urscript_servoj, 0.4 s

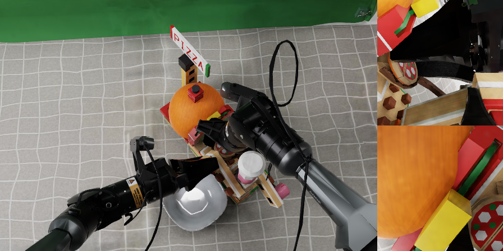R joints 32 116 -98 -2 63 55, 393 -58 95, 19 8 -98, -36 -92 -15, 53. L joints -22 104 -46 57 -61 -93, 334 -9 160, 35 -93 -12, -37 -26 89, 31. Camera 94 41 929, 38 -3 -92, -7 -100 0
servoj([0.5503, 2.0229, -1.7082, -0.0326, 1.1036, 0.9540]) # right
rq_move(119) # right
servoj([-0.3886, 1.8149, -0.8015, 1.0015, -1.0616, -1.6295]) # left
rq_move(176) # left

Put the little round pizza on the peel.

servoj([0.5503, 2.0125, -1.7109, -0.0407, 1.1256, 0.9567]) # right
rq_move(89) # right
rq_move(209) # left
